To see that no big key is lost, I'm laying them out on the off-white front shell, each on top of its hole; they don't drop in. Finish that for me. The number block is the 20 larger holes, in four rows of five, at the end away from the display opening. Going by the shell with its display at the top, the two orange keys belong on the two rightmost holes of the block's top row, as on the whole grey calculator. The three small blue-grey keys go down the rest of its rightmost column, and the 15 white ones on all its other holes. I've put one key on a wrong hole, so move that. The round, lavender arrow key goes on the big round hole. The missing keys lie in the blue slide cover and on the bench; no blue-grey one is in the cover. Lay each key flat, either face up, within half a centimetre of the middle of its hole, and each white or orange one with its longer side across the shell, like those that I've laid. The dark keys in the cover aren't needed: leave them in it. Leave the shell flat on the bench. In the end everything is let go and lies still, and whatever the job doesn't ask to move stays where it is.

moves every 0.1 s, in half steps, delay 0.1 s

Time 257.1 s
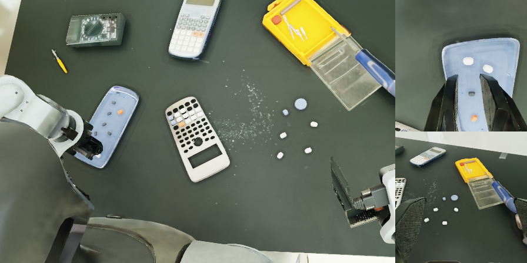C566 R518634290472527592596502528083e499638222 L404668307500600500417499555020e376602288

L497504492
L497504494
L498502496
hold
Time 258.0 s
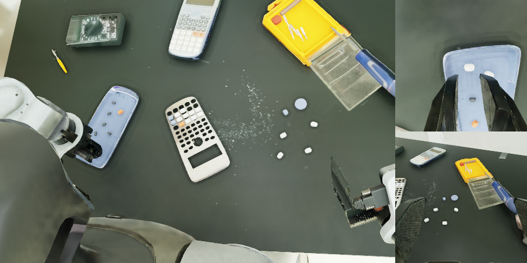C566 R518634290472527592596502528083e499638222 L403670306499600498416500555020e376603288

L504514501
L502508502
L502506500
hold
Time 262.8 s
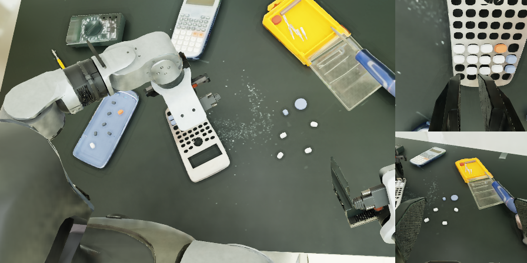C566 R518634290472527592596502528083e499638222 L450669326500600500409500460015e410610303

L462478487498456500507
L435482476498430500500
L419490464498416500500
L394494461500398500500
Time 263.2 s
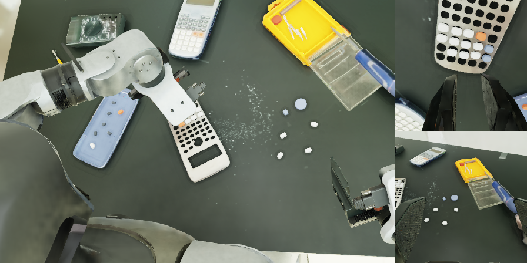C566 R518634290472527592596502528083e499638222 L439666325499600500429499429022e401609302

L388496457500390500500
L382500460500384500500e418502460
L382502460500386502500e428508455
L386506462500392502500
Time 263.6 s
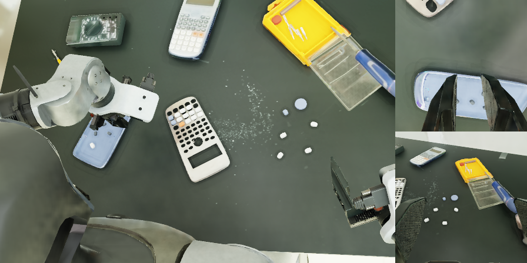C566 R518634290472527592596502528083e499638222 L421666318499600499481499402022e387609296

L395510467500398502500
L421512478502414502500
L442516487502428502500
L467518494502458502500
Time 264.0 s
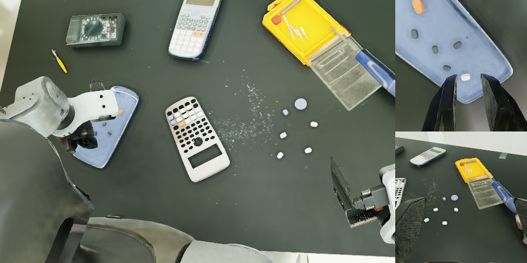C566 R518634290472527592596502528083e499638222 L403669313498600498543499410022e378613288

L485522492498480500500
L495520491498494500500
L495516495
L498510496
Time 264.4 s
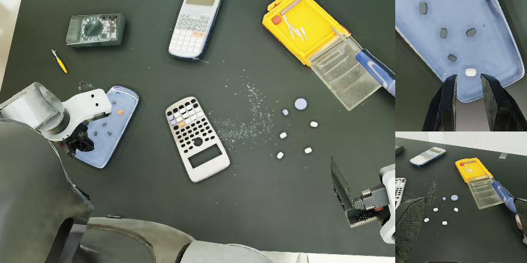C566 R518634290472527592596502528083e499638222 L401671312498600498551499414022e377614287

L498508496
L495506495
L495506495
L495504495
L495504495
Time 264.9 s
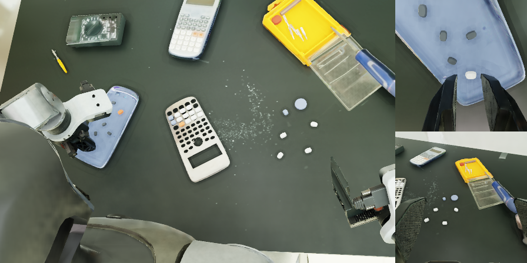C566 R518634290472527592596502528083e499638222 L401672312499600498551499414022e377614287

L496504497
L496502499
hold
hold
